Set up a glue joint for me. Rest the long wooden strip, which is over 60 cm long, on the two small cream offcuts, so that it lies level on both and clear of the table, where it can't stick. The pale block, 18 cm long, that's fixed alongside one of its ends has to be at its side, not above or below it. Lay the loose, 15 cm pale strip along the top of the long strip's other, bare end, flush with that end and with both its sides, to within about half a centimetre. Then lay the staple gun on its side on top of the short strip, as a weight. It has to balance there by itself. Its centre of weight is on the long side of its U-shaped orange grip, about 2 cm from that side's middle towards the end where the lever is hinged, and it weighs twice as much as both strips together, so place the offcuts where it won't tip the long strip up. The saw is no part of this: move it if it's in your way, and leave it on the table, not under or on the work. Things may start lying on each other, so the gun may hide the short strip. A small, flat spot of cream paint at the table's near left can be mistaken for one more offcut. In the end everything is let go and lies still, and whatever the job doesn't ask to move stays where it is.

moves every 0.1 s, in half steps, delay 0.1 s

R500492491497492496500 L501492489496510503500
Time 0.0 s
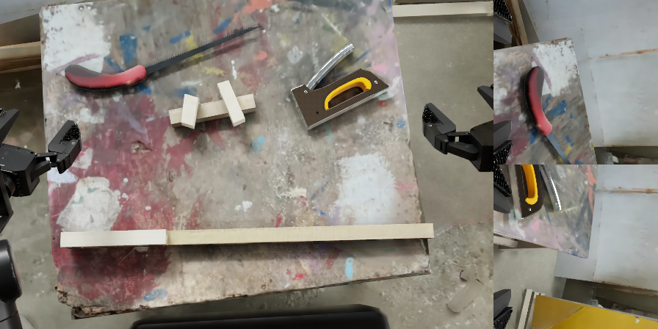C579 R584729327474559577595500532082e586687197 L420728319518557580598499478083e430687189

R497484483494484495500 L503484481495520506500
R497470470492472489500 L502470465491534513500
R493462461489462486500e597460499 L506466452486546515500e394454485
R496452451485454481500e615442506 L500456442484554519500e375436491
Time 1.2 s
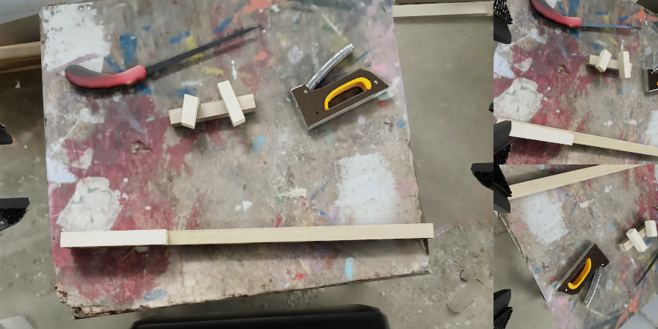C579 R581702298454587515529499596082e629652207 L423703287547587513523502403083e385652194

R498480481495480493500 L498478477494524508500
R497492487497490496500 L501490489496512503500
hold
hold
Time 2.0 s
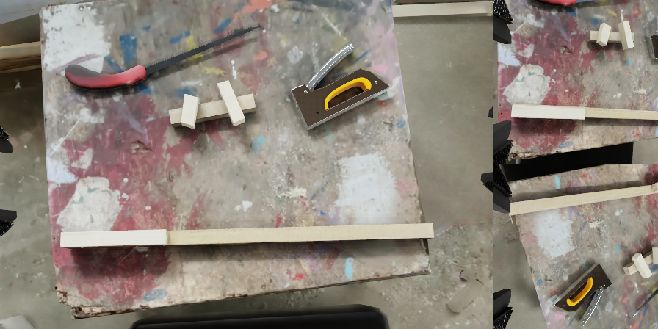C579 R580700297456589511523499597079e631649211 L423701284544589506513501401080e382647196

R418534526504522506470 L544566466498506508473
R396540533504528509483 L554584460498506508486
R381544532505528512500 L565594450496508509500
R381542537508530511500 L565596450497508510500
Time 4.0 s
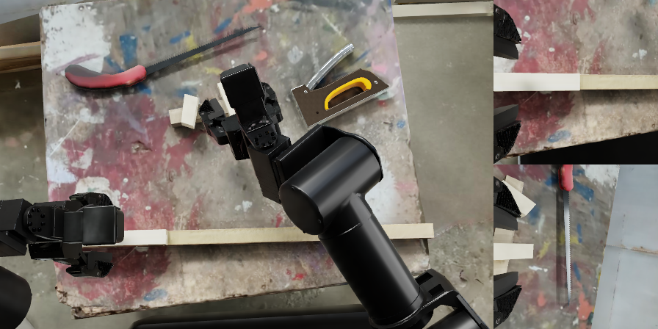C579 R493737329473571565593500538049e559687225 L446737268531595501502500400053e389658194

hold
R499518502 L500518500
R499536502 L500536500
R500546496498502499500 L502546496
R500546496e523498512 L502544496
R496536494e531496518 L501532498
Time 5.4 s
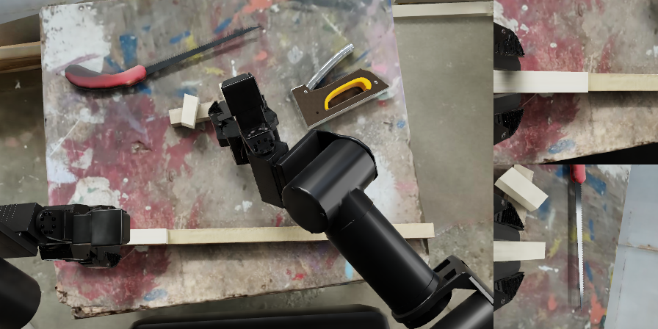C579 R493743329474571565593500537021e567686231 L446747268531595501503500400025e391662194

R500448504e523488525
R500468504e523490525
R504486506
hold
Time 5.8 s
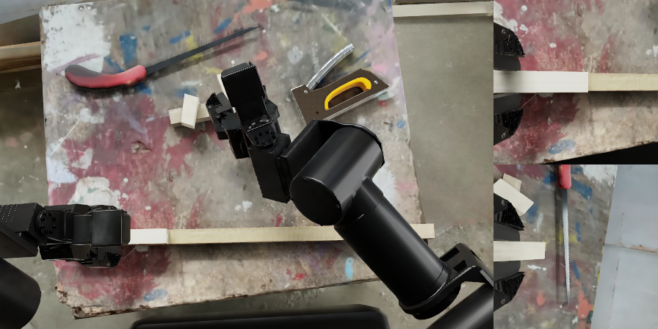C579 R492737330473571566593501537021e569685233 L446747268531595501502500400025e391662194

hold
hold
hold
hold
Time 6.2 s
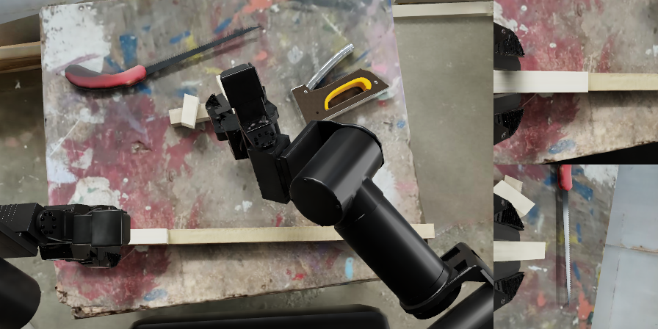C579 R493737329473571565593501537021e569685233 L446747268531595501502500400025e391662194

hold
hold
hold
R523504485500502500490 L499498497503500499490
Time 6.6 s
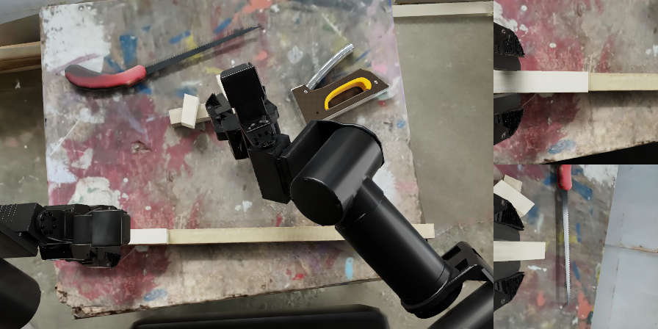C579 R493737329473570566593501537021e571685231 L446747268531595501502501400025e391661193

R544508470500506500490 L500494496507500499490
R575516448498510499490 L500492491518500500490
R589516433500510500490e580506430 L501492489529500501490
R604518427500512500490e589500419 L501494480538500499490
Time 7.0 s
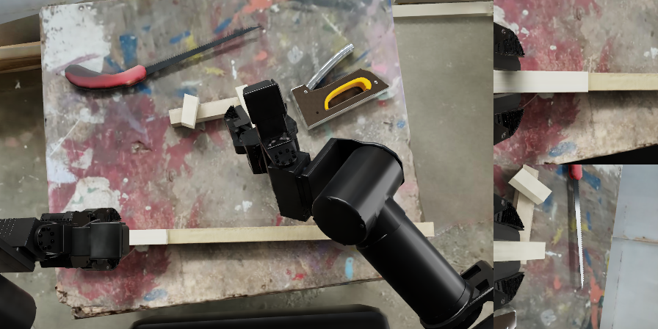C579 R509740319478570568595500531021e582685221 L446746268531593518503518402025e388656186

R602520426498510499490 L501496476543500499490
R601518423497510501490 L501500467544500502490
R605518425500512500490 L503502468548502502490
R600520425500512500490 L502506465547502501490
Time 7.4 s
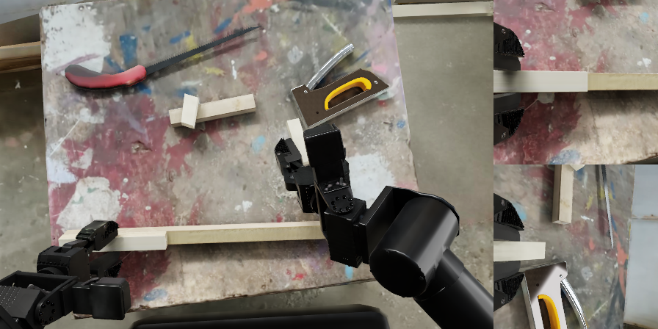C579 R527742306483570569597500524021e596683206 L446745265530583547502549413025e387648175

R598522424497512501490e558462406 L501508467542500501490
R581526440498510499490e538468423 L500512473538500501490
R563530453498508499490 L500512478536500500490
R539538470 L500512482527500500490
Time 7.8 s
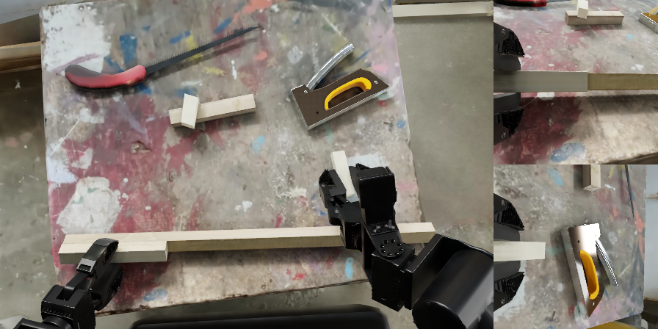C579 R543747295487571570598500518021e606677193 L446746261530565570501573432025e389646166

R524546483 L502512487521500499490
R512534490 L502506496511500501490
R503520490
R499510497500502500523 L498500504500500500517
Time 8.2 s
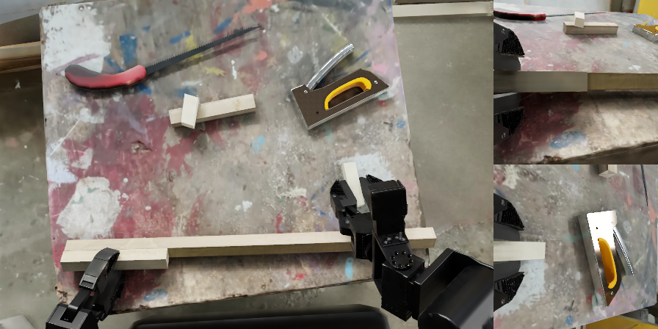C579 R547753293488571570599500517022e607676190 L446748259530559575502578438025e392648163

R499508497500502500523 L498500504500500500517
R499506497499500502520 L498498504502500501515
R501502498500500500509 L498498504502500501507
R502502496
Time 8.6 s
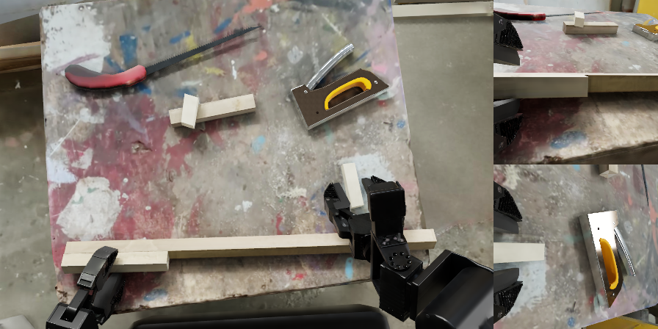C579 R546753293488570570599500516042e606676189 L446748259530559575501579438041e392648163

R502502496
R500504496
hold
hold
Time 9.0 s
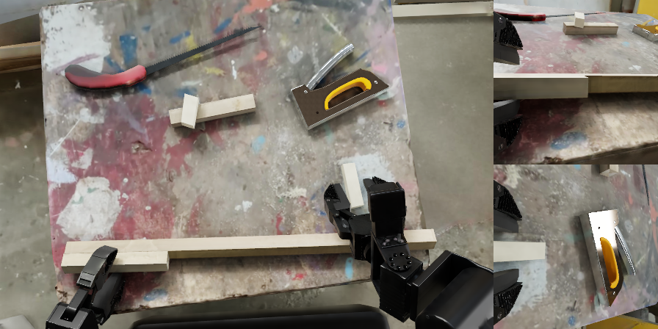C579 R547754292489571570599500516043e607675190 L446748259530558575501579438041e392647162

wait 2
R499474502498496499500 L497496487
R500446504498494499500 L496492478
R504434531496478489522 L495488470
R503440544494462481522 L496482473
R506448568494450477517 L499454479
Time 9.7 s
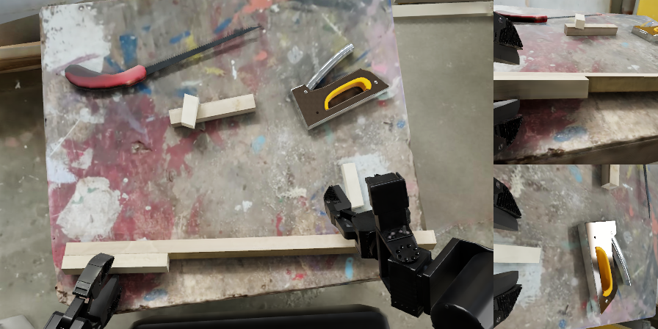C579 R546745294483576563595495532058e612672199 L445745255530558576501579439041e390643162

R504464572490444475507 L502428487
R510474574490442470500 L521438529484502501535
R509478572490442470500 L537464565469504504535
R506480568487442471500 L549474607469506504527
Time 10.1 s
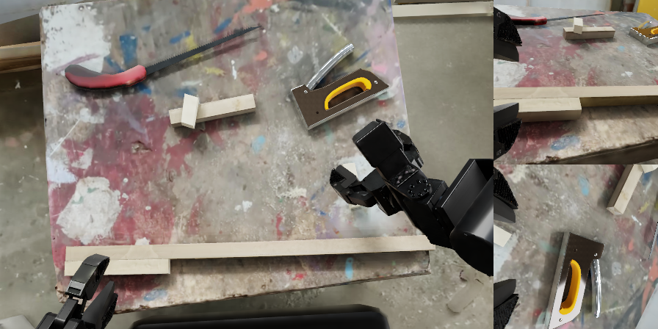C579 R546740307474585546571485569065e616664224 L447736259529569567499570428065e387641167

R507482566487442471500 L554488621469506504511
R509482567488444470500 L555492631469504504500
R511484564488444470500 L557494636469504504500
R508484564487442471500 L560494640468504506500
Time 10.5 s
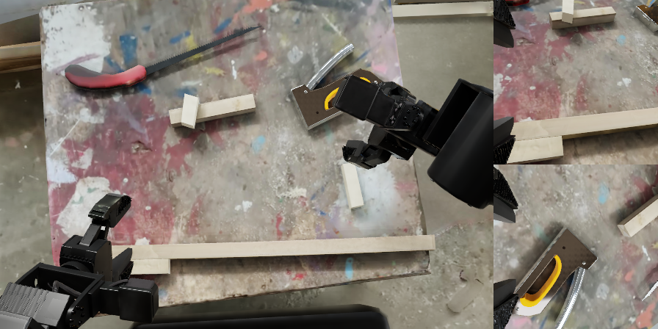C579 R546737320477595523527483595065e611650250 L458738282527587541494544410076e395662190

R513486564486442470500 L559492641468506506500
R514486565488442470500 L559492637469506504500
R516486566488444470500 L553496631466504505500
R515488559488452474500 L552498624465504507500
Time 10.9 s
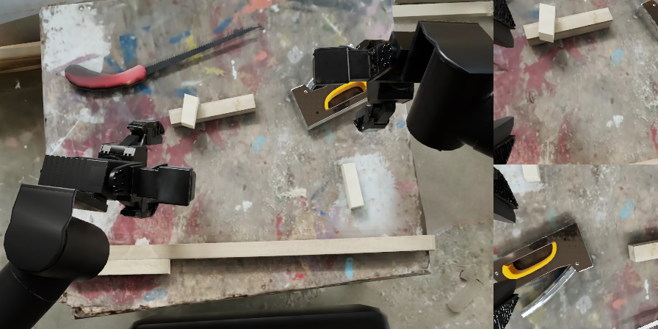C579 R547735330489599507486492599065e602640263 L468739303525595518490521403076e411674218

R515486555491460478500 L549496621468506506500
R515490541495472484500 L538496593475504505500
R510492530496480489500e468498515 L526496569482502504500
R508496515498492495500 L511500532490502502500
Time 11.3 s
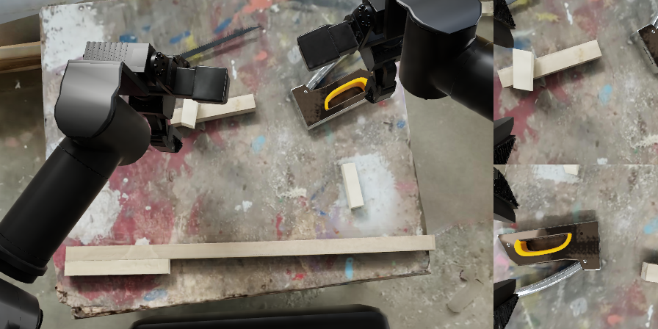C579 R549734337500600500462500593065e593637270 L476740322521598498487501401076e427670243

R499498506 L502498510
hold
L500502496
L499502497
L499502497
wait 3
L499520497
L498538499500498500500
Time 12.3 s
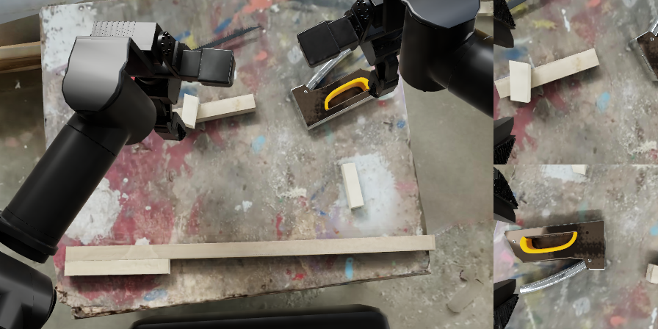C579 R549733338500600500462500593065e591637271 L476742324521598497486500401076e431668247

L500546496
L502544496
L503532499
L501520498
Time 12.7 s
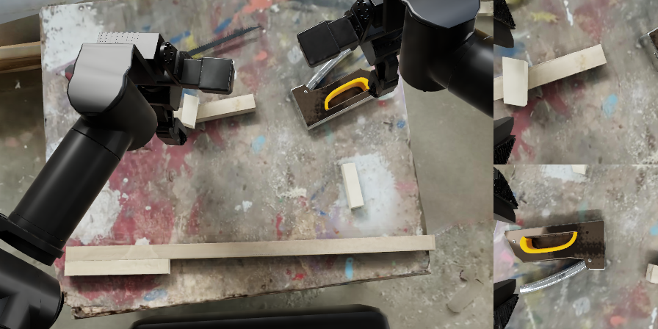C579 R549733338500600500462500593065e591637271 L476749323521598497487500401076e433669247

L503510499500500500460
L502506501500500500460
L503502499500500500460e495492506
L502498501500500500460e490490506
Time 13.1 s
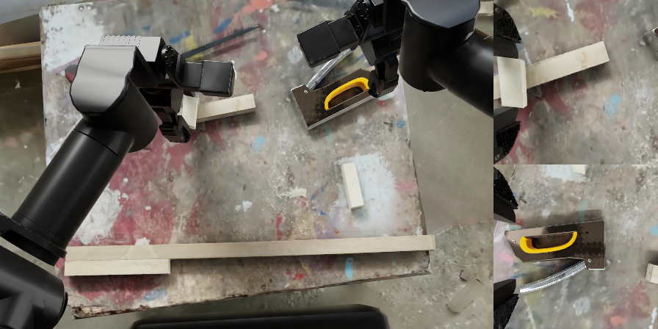C579 R549733338500600500462500593065e591637271 L476750323522598497487500401053e433669247

L497498501501500503460
L499496502502500501460
L503476499500500500460
L500458500
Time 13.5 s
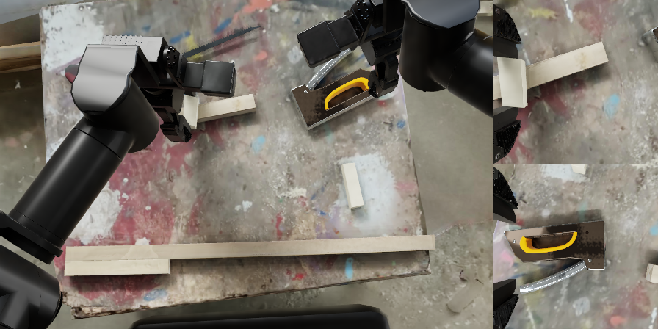C579 R549733338500600500462500593065e591637271 L476749323521598496487499401053e432668248

L500450504
L499452506
L500472504
L500488504
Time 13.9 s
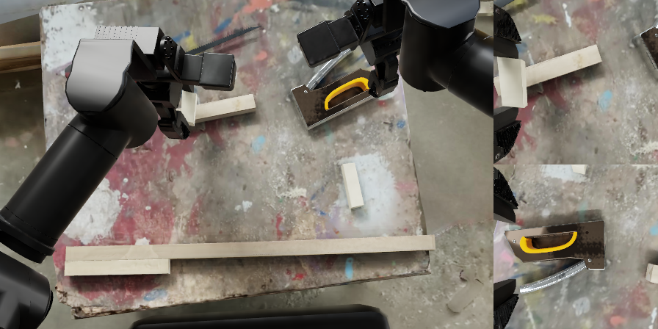C579 R549733338500600500462500593065e591637271 L476741323521598497487500401053e430667248

L499496502
hold
hold
hold
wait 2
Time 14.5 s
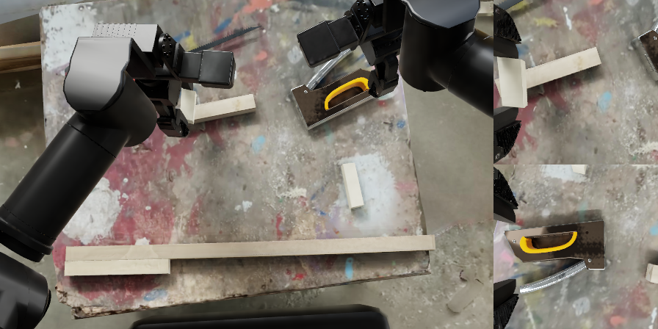C579 R549733338500600500462500593065e591637271 L476740323521598497487500401053e429667248

hold
L484504487
L466508474500498500490
L438518449498494499490
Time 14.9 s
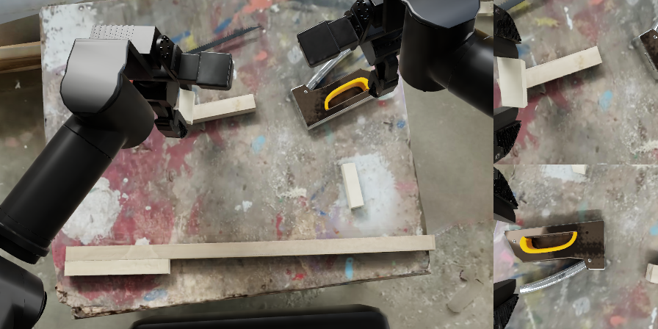C579 R549733338500600500462500593065e591637271 L471741320521598498488500401053e423668243

L424522433498494499490
L412526425500492500490
L412526425500494500490
L414526426498494499490
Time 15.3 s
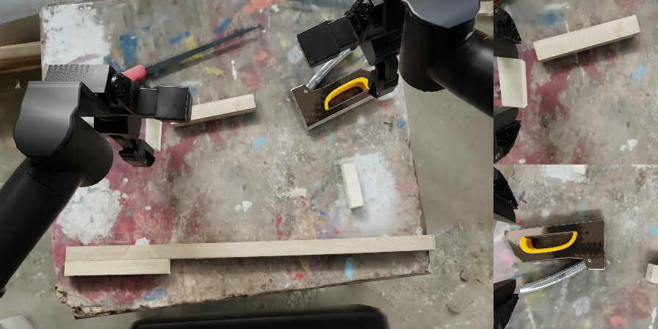C579 R549733338500600500462500593065e591637271 L454745306521598499492501400053e410669230

L419526430
L438530445497496501490
L454534457
L477536475
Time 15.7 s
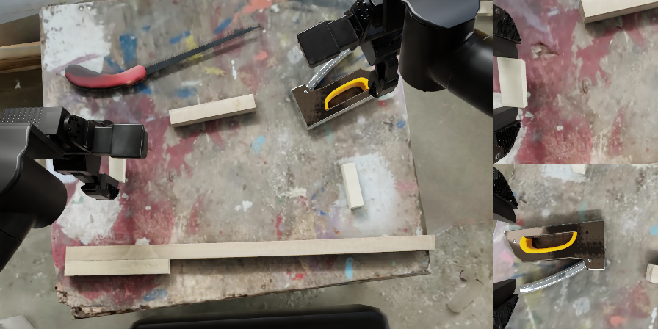C579 R549733338500600500462500593065e591637271 L443751297521598499495500400053e403668221

L486540484
L496530491
L501518494
L502510496500498500519
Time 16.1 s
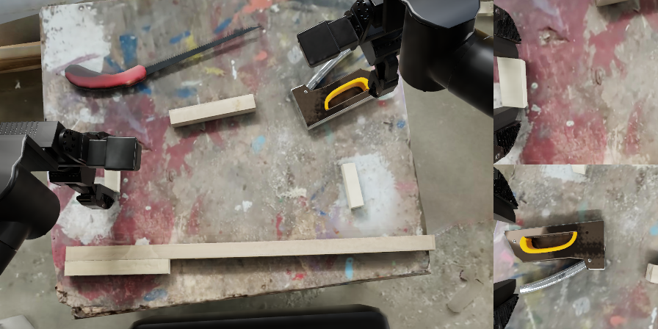C579 R549733338500600500462500593065e591637271 L441755296521598499495500400053e402669219

L501508498500498500519
L502504496500500500517
L501502498500500500509
hold
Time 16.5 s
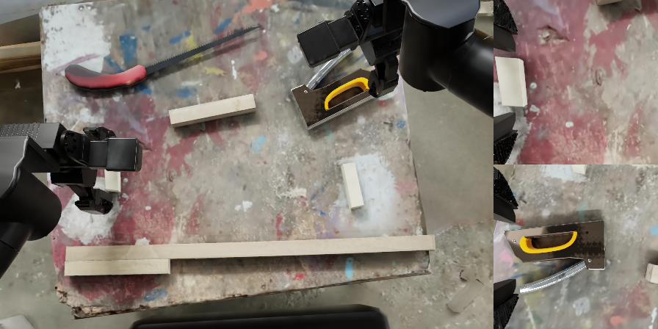C579 R549733338500600500462500593065e591637271 L442756296521598499496500400071e402669219

hold
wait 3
L504474497
L509446496499500497500
L545440473501500494481
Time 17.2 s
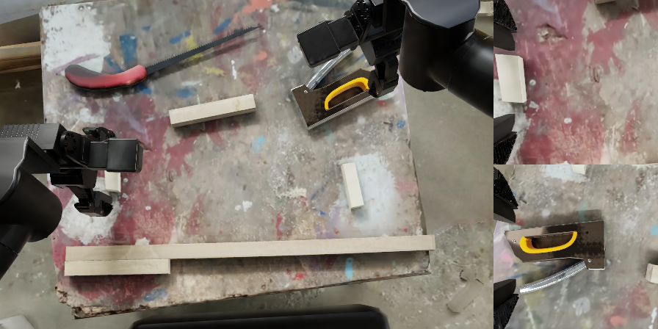C579 R549733338500600500462500593065e591637271 L443751295521598498496499400071e402669217

L580450448501498489481
L606476426498498486485
L607492424500496487493
L611498421500498487500
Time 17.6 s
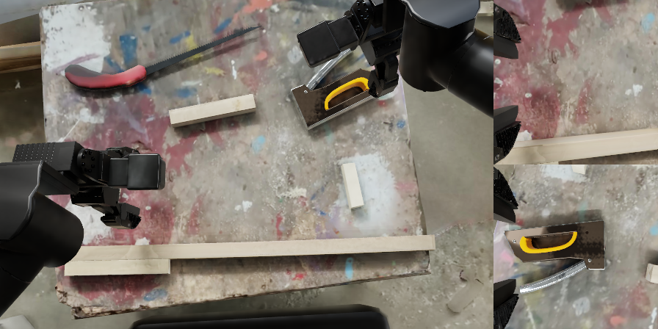C579 R549733338500600500462500593065e591637271 L463744282530595501499501400053e403672210

L615500417498500486500
L611500421498498486500
L608500422496498485500
L585500437496498489500
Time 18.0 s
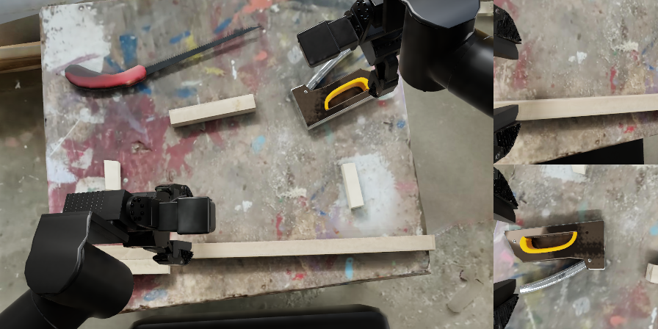C579 R549733338500600500462500593065e591637271 L482744269538592501501501400053e408677205

L563500453499500493500
L531500478
L513500488
hold
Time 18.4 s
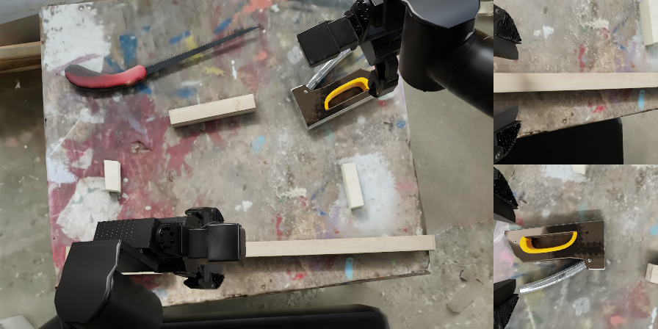C579 R549733338500600500462500593065e591637271 L490744263541591501501500400053e412680201

hold
L503516499498498499500
L505534498
L502544496
L501542498500498500500
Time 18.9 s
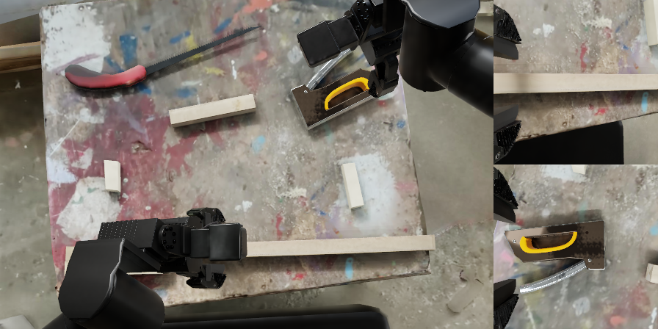C579 R549733338500600500462500593065e591637271 L491749263541591501502500400053e413680201

L499532497
L500520496
L501510498498500499460
L500506500500500500460
